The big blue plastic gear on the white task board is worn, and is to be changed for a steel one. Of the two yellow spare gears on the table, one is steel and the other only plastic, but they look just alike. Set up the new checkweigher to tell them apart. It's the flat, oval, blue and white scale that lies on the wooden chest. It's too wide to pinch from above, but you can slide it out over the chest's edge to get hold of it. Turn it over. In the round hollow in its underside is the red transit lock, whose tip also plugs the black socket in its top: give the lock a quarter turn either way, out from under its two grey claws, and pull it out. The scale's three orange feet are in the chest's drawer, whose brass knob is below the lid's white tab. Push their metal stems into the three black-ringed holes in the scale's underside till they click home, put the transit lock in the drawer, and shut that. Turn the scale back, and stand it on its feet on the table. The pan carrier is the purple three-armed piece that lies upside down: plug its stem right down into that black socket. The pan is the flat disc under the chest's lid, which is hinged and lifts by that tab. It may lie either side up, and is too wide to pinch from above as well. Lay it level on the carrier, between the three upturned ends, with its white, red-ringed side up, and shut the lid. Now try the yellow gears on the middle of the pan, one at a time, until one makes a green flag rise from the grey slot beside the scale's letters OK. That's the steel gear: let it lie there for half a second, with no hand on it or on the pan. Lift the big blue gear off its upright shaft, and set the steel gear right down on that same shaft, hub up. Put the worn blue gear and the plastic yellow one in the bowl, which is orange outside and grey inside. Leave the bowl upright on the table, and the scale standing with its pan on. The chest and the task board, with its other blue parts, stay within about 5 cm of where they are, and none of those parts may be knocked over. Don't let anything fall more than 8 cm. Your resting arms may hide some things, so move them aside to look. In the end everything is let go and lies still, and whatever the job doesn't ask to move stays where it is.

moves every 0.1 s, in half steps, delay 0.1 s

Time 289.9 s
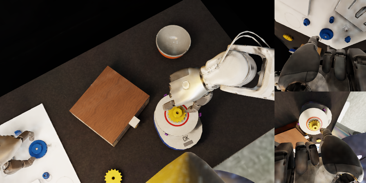C573 R530696295501600491598497482042e628633282 L413723268520598503483500599050e417640174

hold
hold
R500512500
R500524500
R501528498
R501528498
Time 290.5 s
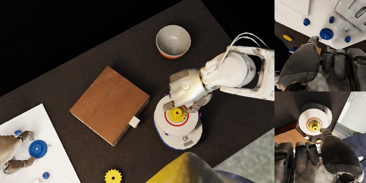C573 R530698295502600491598497482042e628633283 L413723268520598503483500599050e417640174

R503528500
R503524500
R500526500
R498528499
R498528496
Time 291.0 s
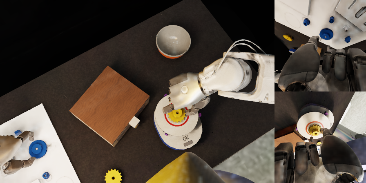C573 R530705295502600491598497482042e627634283 L413723268520598503483500599050e417640174

R498514496500500500460
R498504496500500500460
R500500497500500500478
R501500498500500500478
R500470500500500500478
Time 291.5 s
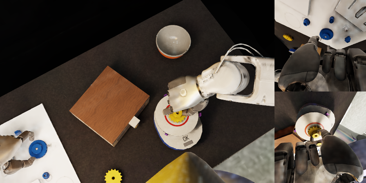C573 R530708294501600491598497482024e627635283 L413723268520598503483500599050e417640174

R500440500
R500432500
R500432500
R499460502
R500490503
